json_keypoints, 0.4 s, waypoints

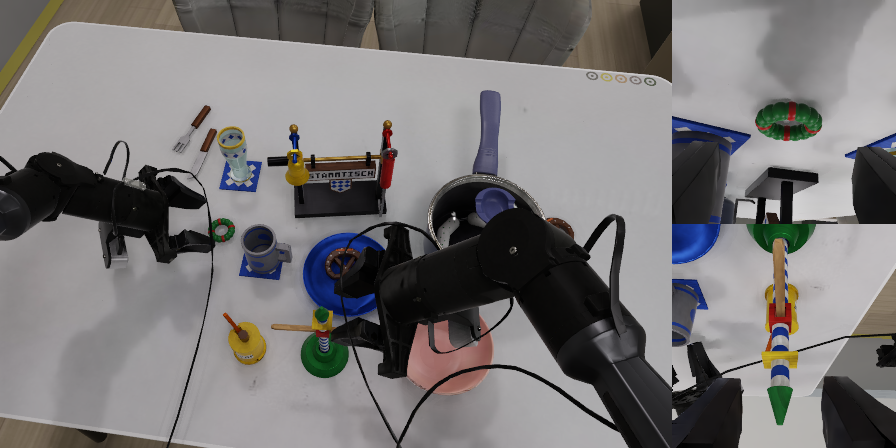R 302 -21 179, -4 65 -76, -100 -6 0, 37. L 457 220 46, 31 -56 -77, 88 48 0, 64. Camera 116 -37 698, 49 7 -87, 14 -99 0
{"right": {"points": [306.8, -98.9, 270.1, 330.5, -19.6, 178.7, 274.0, -23.0, 178.6]}, "left": {"points": [420.3, 287.7, 138.0, 494.1, 240.4, 45.8, 420.0, 200.3, 45.6]}}

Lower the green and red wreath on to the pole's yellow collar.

{"right": {"points": [306.5, -99.1, 269.8, 330.4, -19.8, 178.4, 273.7, -23.2, 178.3]}, "left": {"points": [432.7, 266.8, 108.3, 507.3, 220.0, 16.5, 433.5, 179.1, 16.1]}}
